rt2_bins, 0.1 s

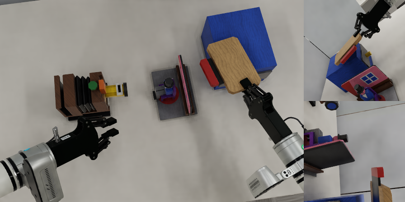R 372 -205 161, 93 35 -15, 17 -5 98, 11. L 324 87 163, 37 -82 -44, -76 0 -65, 20. Camera 168 24 921, 26 -4 -97, -14 -99 0

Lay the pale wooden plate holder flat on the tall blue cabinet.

0 131 122 126 127 122 122 255 128 128 128 128 128 128 171
